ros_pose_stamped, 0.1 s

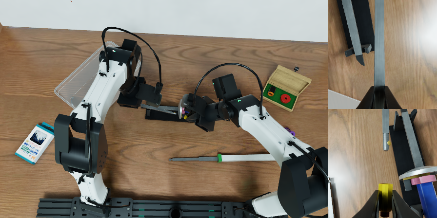R 301 -33 137, 11 64 -76, 98 -20 -2, 13. L 338 145 162, -4 -19 -98, -98 20 0, 10. Camera -23 57 933, 41 0 -91, 4 -100 2
right_pose: {position: {x: 0.3007, y: -0.0332, z: 0.1371}, orientation: {x: -0.729, y: -0.592, z: -0.260, w: 0.224}}
right_gripper: {position: 0.0130}
left_pose: {position: {x: 0.3375, y: 0.1453, z: 0.1618}, orientation: {x: 0.631, y: -0.770, z: 0.062, w: 0.078}}
left_gripper: {position: 0.0099}

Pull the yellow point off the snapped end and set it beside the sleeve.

right_pose: {position: {x: 0.3004, y: -0.0331, z: 0.1457}, orientation: {x: -0.720, y: -0.596, z: -0.275, w: 0.224}}
right_gripper: {position: 0.0000}
left_pose: {position: {x: 0.3376, y: 0.1454, z: 0.1619}, orientation: {x: 0.630, y: -0.771, z: 0.063, w: 0.077}}
left_gripper: {position: 0.0000}
